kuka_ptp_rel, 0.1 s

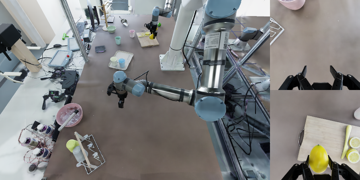R joints 13 -110 126 -62 98 55, 194 -406 78, 0 0 -100, 43 -90 0, 67. L joints -69 -91 -99 -103 -132 -19, 498 635 161, 0 0 -100, -18 -98 0, 87. Camera 400 1125 1028, 1 -58 -82, -100 -2 0

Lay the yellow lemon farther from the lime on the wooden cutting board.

R: PTP_REL {A1 -0.13, A2 0.26, A3 -0.56, A4 0.30, A5 -0.09, A6 0.09}
R: GRIP(26.4)
L: GRIP(87.6)
